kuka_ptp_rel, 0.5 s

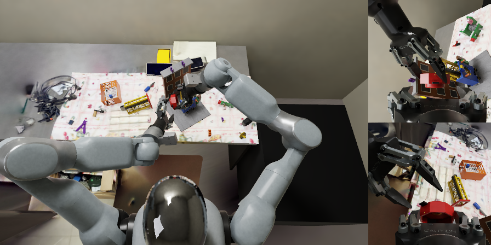R joints 40 52 -53 87 37 -35 -68, 526 17 320, 10 56 -82, 97 14 22, 65. L joints -92 -66 114 -136 -97 21 -41, 494 33 333, 85 -27 -46, -51 -22 -83, 87. Camera -1 -19 1221, 43 -1 -90, -2 -100 0

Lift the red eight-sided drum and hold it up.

R: GRIP(24.2)
L: PTP_REL {A1 3.77, A2 -2.03, A3 0.32, A4 3.48, A5 1.26, A6 -1.13, A7 -0.45}
L: GRIP(87.2)
